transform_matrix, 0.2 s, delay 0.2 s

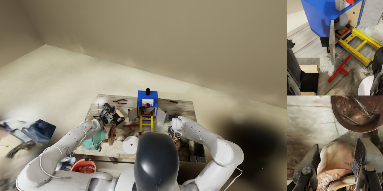R 433 -195 102, 22 0 -98, 6 -100 1, 47. L 457 242 296, 73 -64 -24, -66 -75 0, 99. Camera -42 31 1106, 65 4 -76, 9 -100 2
right matrix: 0.975 0.060 0.215 0.433 0.061 -0.998 0.003 -0.195 0.215 0.010 -0.977 0.102; gripper: 0.047
left matrix: 0.177 -0.664 0.726 0.457 -0.162 -0.747 -0.644 0.242 0.971 -0.004 -0.240 0.296; gripper: 0.099

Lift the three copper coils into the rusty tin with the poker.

right matrix: 0.984 0.051 0.169 0.427 0.054 -0.999 -0.008 -0.261 0.168 0.017 -0.986 0.087; gripper: 0.048
left matrix: 0.177 -0.664 0.727 0.457 -0.162 -0.748 -0.644 0.242 0.971 -0.004 -0.240 0.296; gripper: 0.100
